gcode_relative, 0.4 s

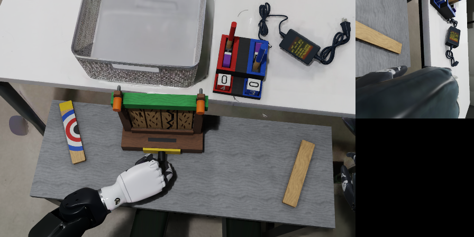R 398 -300 41, 74 37 -56, 62 -7 78, 25, tips -29 86 167, -31 135 176, -32 98 117, -51 101 113, -69 103 108. L 384 113 -50, 77 -20 -61, 3 -94 34, 27, tips -12 97 168, -14 144 178, 0 104 118, 20 108 119, 38 109 119. Camera 150 50 875, 36 3 -93, 8 -100 0

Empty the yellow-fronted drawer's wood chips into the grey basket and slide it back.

T1 G91 G1 X0.0 Y0.0 Z0.0 A0.0 B0.0 C0.0 S32.0
T2 G91 G1 X9.3 Y-4.4 Z-7.7 A0.0 B0.0 C0.1 S32.2
